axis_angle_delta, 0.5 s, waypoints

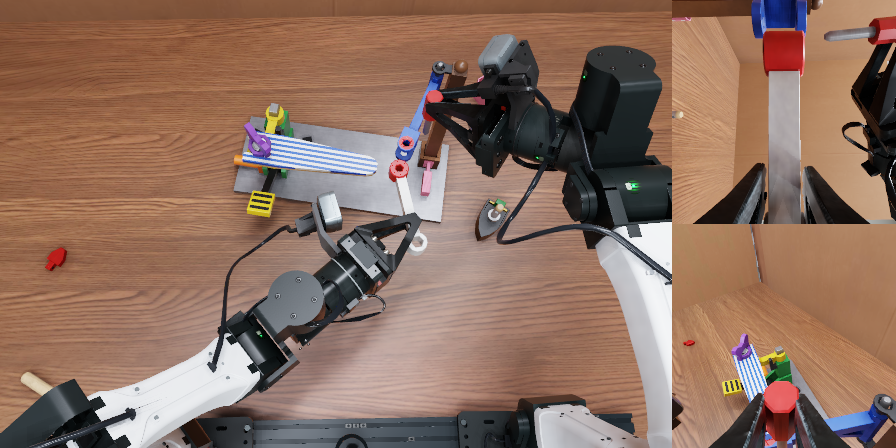R 362 -96 347, 52 80 -31, 82 -56 -8, 17. L 252 -65 246, 63 -77 1, -2 0 100, 20. Camera 27 32 912, 33 -1 -95, -2 -100 0

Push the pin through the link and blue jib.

right position: -0.3 1.4 -0.1; rotation: -0.02 -0.59 0.81 7.9; gripper: 0.0
left gripper: 0.0
